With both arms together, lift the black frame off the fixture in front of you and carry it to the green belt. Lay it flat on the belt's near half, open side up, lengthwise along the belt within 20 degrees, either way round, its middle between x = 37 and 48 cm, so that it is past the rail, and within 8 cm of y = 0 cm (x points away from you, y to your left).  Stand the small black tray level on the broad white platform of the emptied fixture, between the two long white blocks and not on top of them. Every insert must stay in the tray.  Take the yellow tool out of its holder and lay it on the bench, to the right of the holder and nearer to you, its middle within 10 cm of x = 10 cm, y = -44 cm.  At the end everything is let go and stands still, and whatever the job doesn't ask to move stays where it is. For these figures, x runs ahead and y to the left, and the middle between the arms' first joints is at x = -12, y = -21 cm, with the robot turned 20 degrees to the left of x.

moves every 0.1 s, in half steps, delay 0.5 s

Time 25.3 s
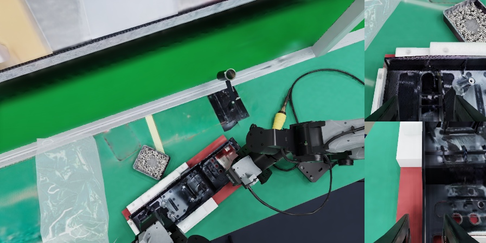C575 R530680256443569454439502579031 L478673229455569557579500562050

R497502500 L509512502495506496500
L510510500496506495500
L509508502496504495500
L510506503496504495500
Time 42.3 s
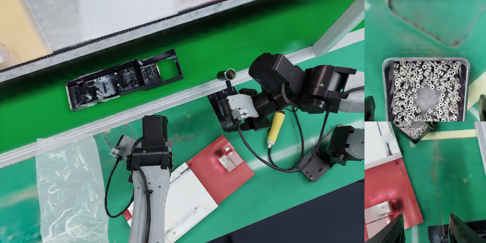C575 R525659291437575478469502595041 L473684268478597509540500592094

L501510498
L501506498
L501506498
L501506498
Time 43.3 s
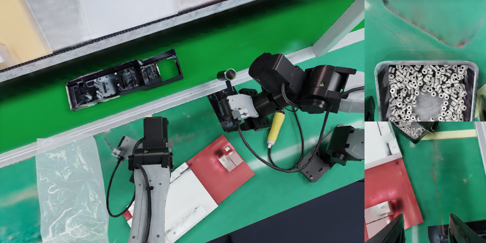C575 R525659291437575478469502595041 L473688268478597509540501592094

L500500500500500500474
L500500500501500498474
L502500501501500498487
L501500498500500500491
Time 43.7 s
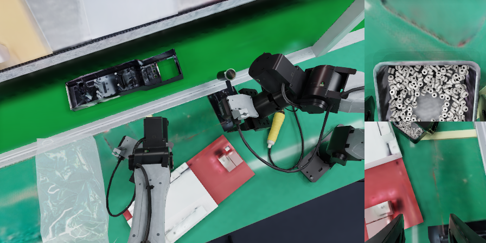C575 R525659291437575478469502595041 L473688268478597508541501591094

L500500500500500500491
L500500500500500500491
L499486502
L498472503
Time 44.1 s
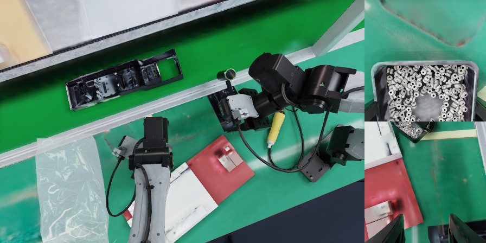C575 R525659291437575478469502595041 L473688268478597508541501591078

L494444508
L492416514
L493396520504502498490
L495386524508502496490
L503386510511506496490
L507386500516512495490
L519406475515518494490
L527428461513522492490
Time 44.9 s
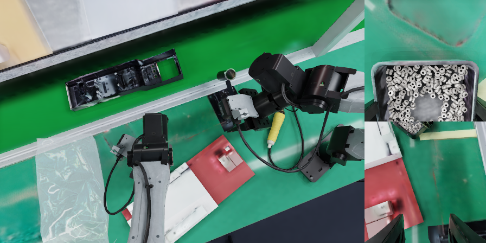C575 R525659291437575478469502595041 L472684268478597505542505591078

L536454439506526492490
L543474430500528493490
L547478428499530492490
L547476428502528491490
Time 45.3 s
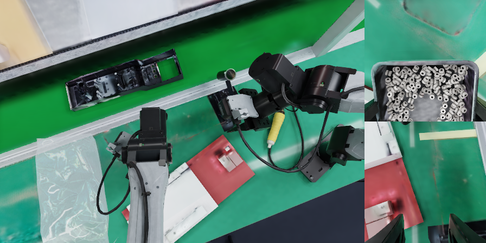C575 R525659291437575478469502595041 L474673266480598503546507588078

L546474429503528490490
L546476429503528490490
L546480429502528491490
L546482429502528491490
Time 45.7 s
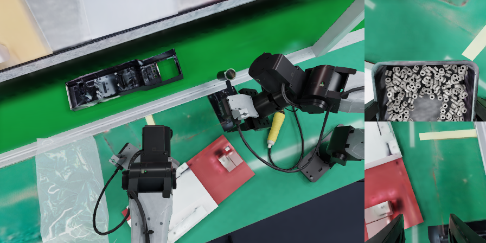C575 R525659291437575478469502595041 L479668255484599505557505582078

L532482454503520492490
L521494469503516492490
L517510475502516494490
L510518490502514494490
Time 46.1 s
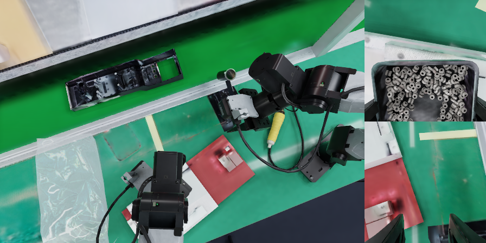C575 R525659291437575478469502595041 L486667243489599505569504573078

L503516510505508496490
L497512520507504498490
L494512515
L493510510
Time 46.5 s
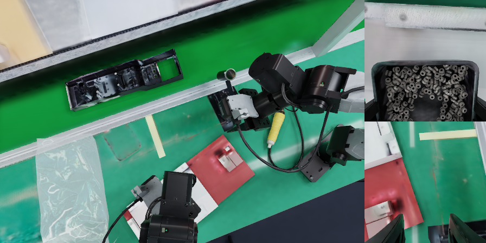C575 R525659291437575478469502595041 L490668233493600503576503565078

L493506510
L492506511
L490506513
L489506512
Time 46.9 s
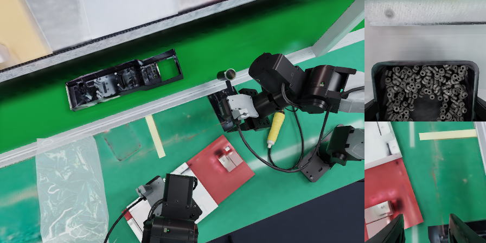C575 R525659291437575478469502595041 L491672234494600505580502560078

L492506511
L494502508
L495496506
L495494504
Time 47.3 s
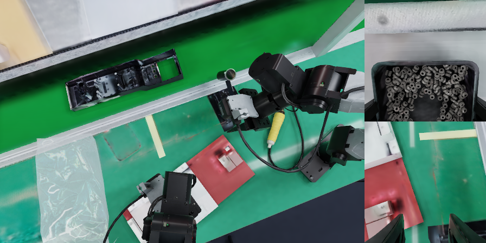C575 R525659291437575478469502595041 L490675235494600505580502560078

L495492504
L496492505
L495492506
L496492505
